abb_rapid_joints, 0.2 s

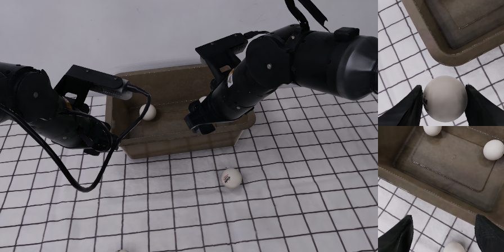R joints 34 109 -86 3 38 -1, 408 -14 152, 41 32 -85, 56 -83 -5, 57. L joints -16 92 -62 -1 36 6, 379 189 137, 44 -9 -89, -35 -93 -8, 39. Camera 19 16 544, 69 1 -73, -2 -100 -4
T_ROB_R: MoveAbsJ [33.7,109.1,-86.1,2.8,38.4,-1.2], vmax, fine, tool0;
T_ROB_R: g_MoveTo 56.7;
T_ROB_L: MoveAbsJ [-16.3,91.9,-61.9,-0.9,35.6,5.7], vmax, fine, tool0;
T_ROB_L: g_MoveTo 38.9;

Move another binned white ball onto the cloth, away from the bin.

T_ROB_R: MoveAbsJ [33.2,120.5,-101.9,6.4,39.4,-2.9], vmax, fine, tool0;
T_ROB_R: g_MoveTo 55.9;
T_ROB_L: MoveAbsJ [-15.2,89.8,-56.7,-1.2,31.4,4.4], vmax, fine, tool0;
T_ROB_L: g_MoveTo 33.8;
